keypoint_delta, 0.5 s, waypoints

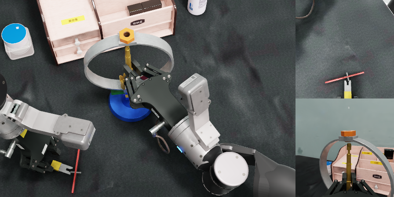R -31 707 420, -64 -11 76, 76 4 64, 10. L -187 829 286, 28 95 -11, -30 -2 -95, 28. Camera 860, 0 89 45, 100 0 0

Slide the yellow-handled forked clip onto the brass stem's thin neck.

R501500499507500506491499494 L507518496501500511495500489
